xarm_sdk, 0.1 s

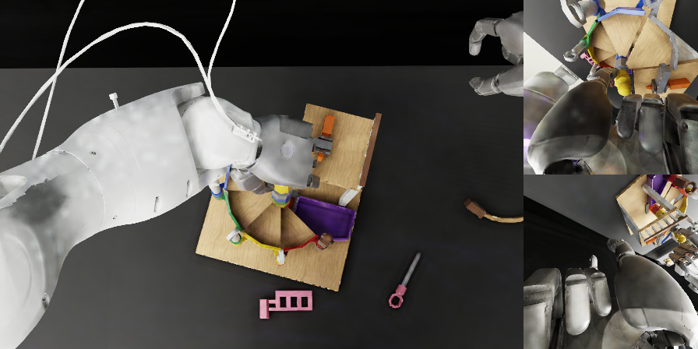R 584 -269 250, 1 26 -97, -100 6 0, 36, tips -51 -71 197, -48 -116 197, -26 -77 96, -8 -80 90, 10 -86 79. L 419 7 208, 1 0 -100, 27 -96 0, 23, tips -46 80 192, -45 112 194, -25 79 99, -6 81 93, 14 87 84. Camera 260 33 1030, 20 0 -98, 2 -100 0
right.set_servo_cartesian([583.6, -268.6, 249.6, 180.0, 15.1, -93.2])
right.set_gripper_position(322)
right.move_thumb(-51.2, -71.5, 197.2)
right.move_index(-47.5, -116.4, 197.1)
right.move_middle(-26.4, -77.1, 95.7)
right.move_ring(-8.2, -80.0, 90.3)
right.move_little(10.0, -86.2, 79.2)
left.set_servo_cartesian([418.6, 6.7, 207.8, 179.9, -0.4, 15.5])
left.set_gripper_position(199)
left.move_thumb(-46.0, 79.9, 192.4)
left.move_index(-45.3, 112.1, 193.6)
left.move_middle(-24.8, 79.5, 98.5)
left.move_ring(-5.6, 81.1, 93.1)
left.move_little(13.8, 86.8, 83.6)

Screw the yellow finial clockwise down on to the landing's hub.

right.set_servo_cartesian([583.5, -268.7, 249.5, 180.0, 15.1, -93.3])
right.set_gripper_position(340)
right.move_thumb(-51.2, -71.7, 197.2)
right.move_index(-47.4, -116.3, 197.0)
right.move_ring(-8.3, -80.1, 90.2)
right.move_little(9.9, -86.3, 79.0)
left.set_servo_cartesian([418.6, 7.6, 207.8, 179.9, -0.4, 15.5])
left.set_gripper_position(305)
left.move_thumb(-48.0, 75.8, 194.0)
left.move_index(-46.2, 114.5, 194.4)
left.move_middle(-24.8, 79.4, 98.6)
